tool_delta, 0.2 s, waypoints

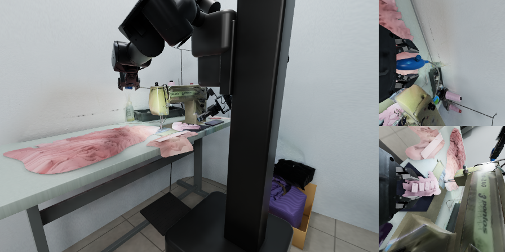R 63 235 1090, -83 54 8, 10 0 100, 45. L -312 39 937, -34 44 83, 93 0 38, 60. Camera 298, 0 25 97, 100 0 0

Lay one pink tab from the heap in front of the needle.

R500498501500500500501 L500500500500500500499
